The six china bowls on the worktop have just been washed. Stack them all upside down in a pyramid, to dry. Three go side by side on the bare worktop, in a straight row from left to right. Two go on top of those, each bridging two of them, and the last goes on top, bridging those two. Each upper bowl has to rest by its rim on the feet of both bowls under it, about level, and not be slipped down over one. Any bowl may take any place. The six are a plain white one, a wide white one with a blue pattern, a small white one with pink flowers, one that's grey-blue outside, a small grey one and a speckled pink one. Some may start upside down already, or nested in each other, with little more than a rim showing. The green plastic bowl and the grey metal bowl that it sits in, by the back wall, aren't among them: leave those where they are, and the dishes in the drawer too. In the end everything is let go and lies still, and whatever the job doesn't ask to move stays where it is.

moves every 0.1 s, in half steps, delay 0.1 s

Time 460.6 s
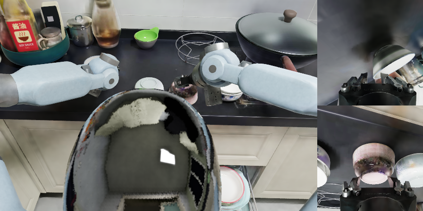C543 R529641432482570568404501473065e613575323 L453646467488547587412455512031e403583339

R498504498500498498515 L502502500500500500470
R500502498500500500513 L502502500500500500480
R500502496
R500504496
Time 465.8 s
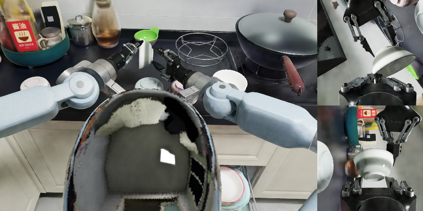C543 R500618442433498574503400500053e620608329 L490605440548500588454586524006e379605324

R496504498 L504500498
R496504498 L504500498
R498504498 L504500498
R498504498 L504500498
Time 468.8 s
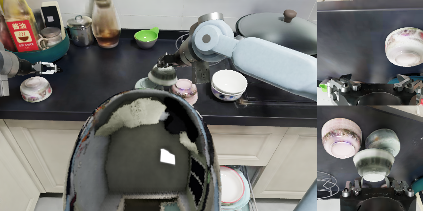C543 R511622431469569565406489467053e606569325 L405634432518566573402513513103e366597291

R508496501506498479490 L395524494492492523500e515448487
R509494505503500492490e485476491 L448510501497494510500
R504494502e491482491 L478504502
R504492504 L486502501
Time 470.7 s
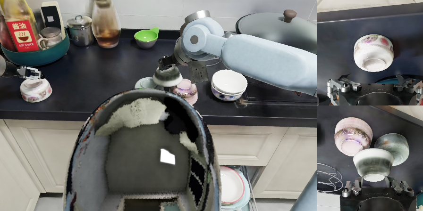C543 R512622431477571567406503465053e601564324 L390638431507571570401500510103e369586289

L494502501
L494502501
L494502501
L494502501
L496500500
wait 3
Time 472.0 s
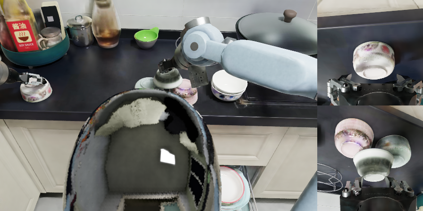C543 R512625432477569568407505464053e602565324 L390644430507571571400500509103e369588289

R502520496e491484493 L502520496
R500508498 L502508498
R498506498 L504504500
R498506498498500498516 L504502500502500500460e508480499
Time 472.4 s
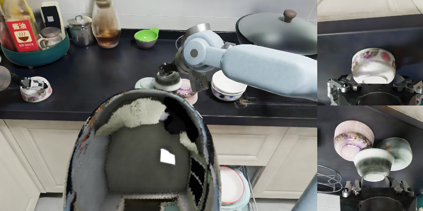C543 R513627432477569569407505464053e602564323 L390648430506571570400500509103e370584289

R498508498498500498516 L504504500502500500460e512472501
R500504500500500500514 L502504498498500500460
R502504500500500500505 L502504498498500500460
R502506500 L502504498498502500460
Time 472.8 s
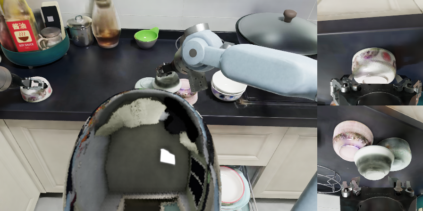C543 R512628431477569568407505464067e601563324 L390648430506570571400500508096e372580289

R502506498 L502504498
R504484498 L500496498
R506462499 L500490498
R549468509505510485460e490470477 L516470500
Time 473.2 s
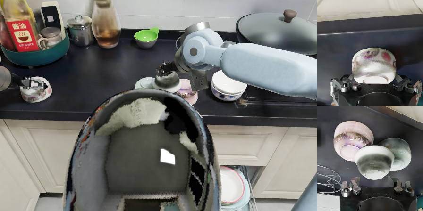C543 R513626431477570568407505463068e601562323 L390648430506571570400500509096e372579289

R592492515507520473460e488468475 L534450503502504500490e530444501
R614524515507524467467 L583458506504512502490e539434512
R618540515505524467486 L617484505502516502490
R612546513505522467500 L639506499498518500490
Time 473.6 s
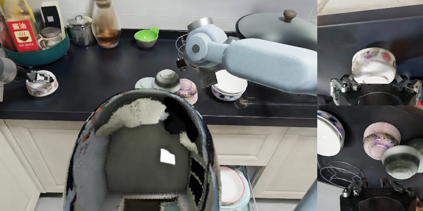C543 R531624435499568574405523478027e599558319 L401641431510570571401500513096e377571291

R606542512505520469500 L641502502498518500490
R573534507504514478500 L643500504500518502490e544460544
R547526504501510486500e482488502 L643500504500518502490
R520514500499504492500e482486498 L641504500500518500490
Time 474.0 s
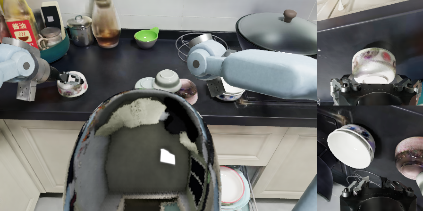C543 R550630437521563575409541491025e598557320 L429641431518571568403500525096e385564299

R508506499 L641502502500518500490
R502504498 L635502501500518500490
R500504498 L633500503500518500490
R500504498 L595502503500512500490
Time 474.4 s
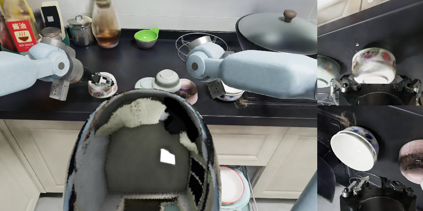C543 R551631437523563575410543492025e596556320 L456642432526571566407500536096e394559308

R502506498e487488495 L562498502502508502490
R502506498e489488495 L526498503
R502504498 L512496501e497506506
R500506498 Le492508503
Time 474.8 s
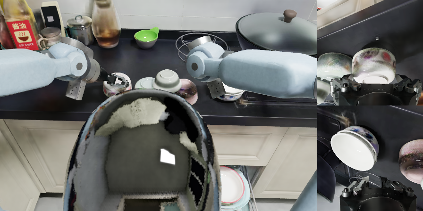C543 R551631437523562575410543492025e595554319 L467642432528571565409499541096e399557312

R502506498 L504498500
R502506498 L504500502
R502504498
R500504498
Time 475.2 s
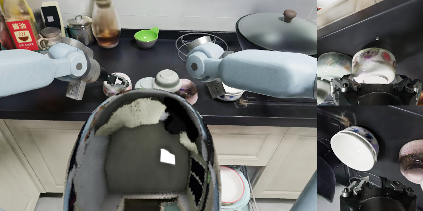C543 R551631437523562575410543492025e594554319 L467642432528571565409500541096e399558313

R500504498 L502496500
R502504498 L502496500
R502504498
R502504498
R502504498
R502504498
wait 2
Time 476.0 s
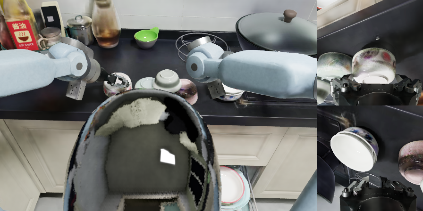C543 R551632437523563574410543492025e595555319 L467642432529571565409499541096e399558313

hold
R510512495506500501500 L492508499498502500490
R519522490512500501500 L486516497496502502490
R523538488508500499500 L484522500
R518542494 L490526499
R512530499 L494522499
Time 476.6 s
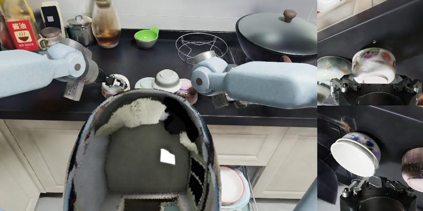C543 R555636436523558578410543495025e598557318 L465644432528572564409499542096e398558313

R506520499 L498518498
R500508500 L500510500
R500506500 L500506500
R500502502500500500476 L498506500500502500514
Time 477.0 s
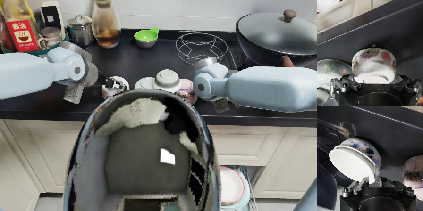C543 R556639436523558578410543495025e599558319 L465646432528572564409499542096e398559313

R500504502500500500476 L498508500500502500509
R500502502500500500485 L498506500498500500507
L498506498
L500506498
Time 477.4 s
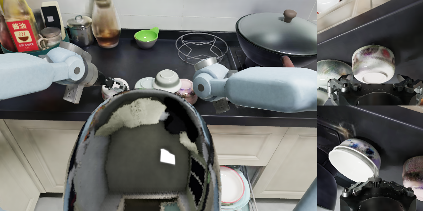C543 R556639436523558578410543495003e599558320 L465646432529572564409498542103e397559314

L500506498
R500494500 L500488498
R500488500 L500468498
R500460500 L510432495499496486483
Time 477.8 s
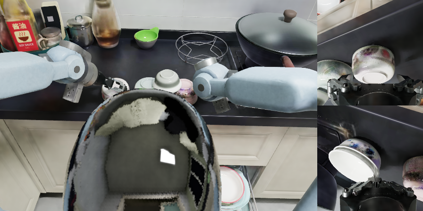C543 R557639436523558578410543495003e599558319 L465645431528573563409499542103e397559313

R498430502 L517410490495494472483
R483414516504496502498 L529402483491490451487
R470420521504492500498 L538402476487484433500
R436452540502482500498 L536418474485484427500
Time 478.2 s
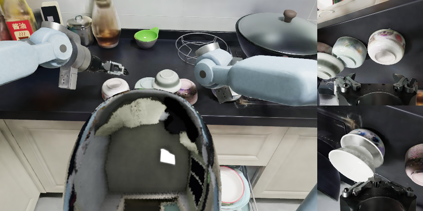C543 R555629437522559578410543493003e598555317 L470628428544566561410526536087e392560306

R401478560500472500498 L534428477485484427500
R392502567498470500498 L528446479483484427500
R392508567498472500498 L526454481483486427500
R392510567498470500498 L522464482483486425500
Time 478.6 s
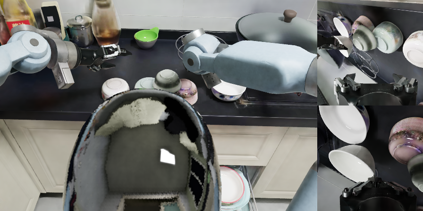C543 R535626447507560580414544475003e591556323 L476612424566542562435573520087e381570300

R390512569498470500498 L522466482483484425500e453578491
R396512568498472500498e431518551 L524468480483486431500e461574496
R394510569498470500498e426520549 L528468479483488433500
R402506568500472500498 L521480484489492453500
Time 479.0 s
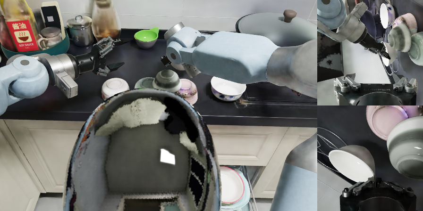C543 R511631460488562577422543453003e579560335 L480603422573511568481598505087e373584298

R410506567500476500498 L515494487493496471500
R435502551502484500498 L507498493495498486500
R457496536502490502498 L504504498
R484492520
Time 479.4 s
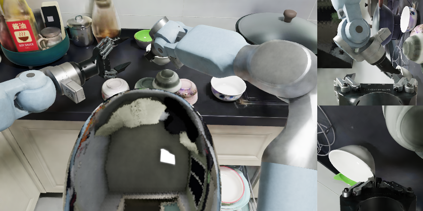C543 R494634470476563574431542441003e567566343 L483601420572500570500600500087e371588299

R497490510
R500490504
R500492502
R498494502
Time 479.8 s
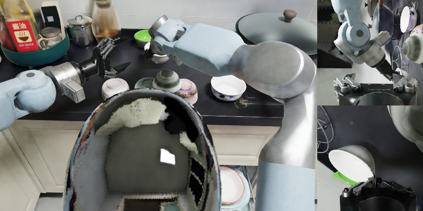C543 R493634471475563573432542440003e565567344 L483601420572500570500600500087e371588299

R498494502
R498494502
R498492502
R498492502
R500494502
R500494502
R500494502
R500494502
R498504502
R498516502498500498498
R500524500
R500524500
R500516500
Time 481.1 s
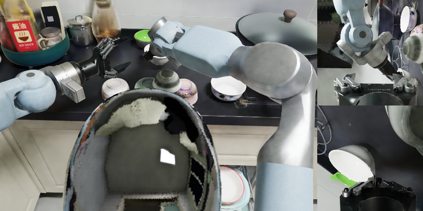C543 R492637472475564573432542440003e565568345 L483601420572500570500600500087e371588299

R500512498
R500506500e511510505
Re511510505
R500502498500502502526
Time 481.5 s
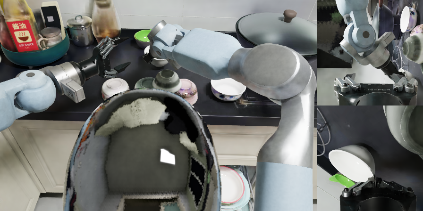C543 R493639472475564573432542440003e565570345 L483601420572500570500600500087e371588299

R500500500500502500526
R498504496498500500520
R498504496498500500506
R491488491
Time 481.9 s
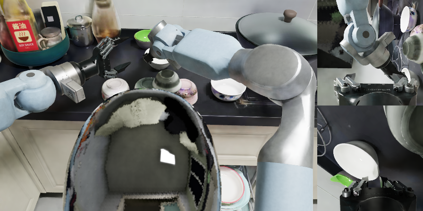C543 R493638472476563573432543441027e566570345 L483601420572500570500600500087e371588299

R485472487
R503456474498506504500
R532456461499512506500
R573468449497520506500
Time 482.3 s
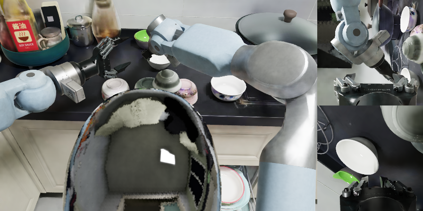C543 R494632469477563574429541443028e568567343 L483601420572500570500600500087e371588299

R591484439495526509500
R598494436495528509500
R596498434495526509500
R594508435495526509500e551468443
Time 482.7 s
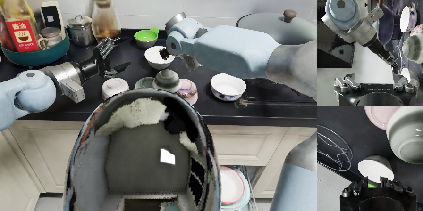C543 R514627459489563576416535458028e582561334 L483601420572500570500600500087e371588299

R598516436495528509500e545470441
R602524438495528507500
R603530440495528507500
R593536441495526507500
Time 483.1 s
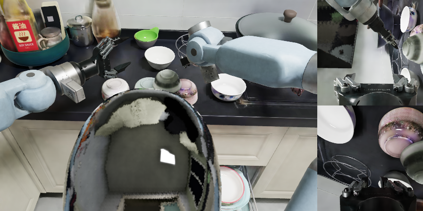C543 R536629448501565576407528477028e593557323 L483601420572500570500600500087e371588299

R585536444495522507500
R560528458497516506500
R537520472496510504500
R513512485
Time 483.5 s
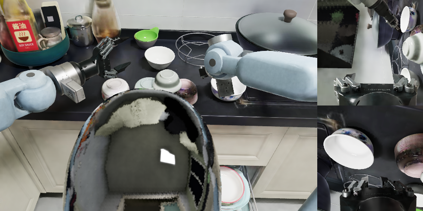C543 R552634439509566574403523491028e602558316 L483601420572500570500600500087e371588299

R505506493
R500506496
R500506496
R500506496
R500506496
R500506496
R500506496
R500504496
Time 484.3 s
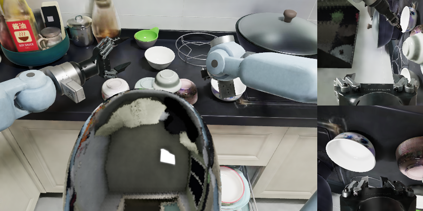C543 R554634438510567574403523492028e603558315 L483601420572500570500600500087e371588299

hold
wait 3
R504518500
R508536499
R510548499
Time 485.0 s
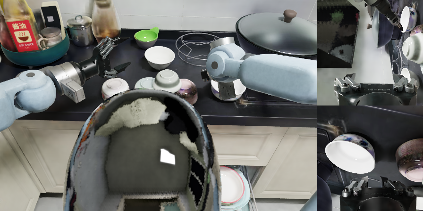C543 R554637438510567573403523492028e604559316 L483601420572500570500600500087e371588299

R508546499
R504534500
R502522500
R498508500
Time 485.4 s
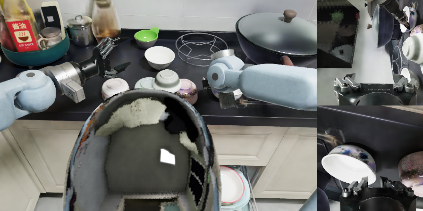C543 R556644437510567573403523492028e605561318 L483601420572500570500600500087e371588299

hold
R498502502500500500473
R498502502500500500473
R498502502500500500483
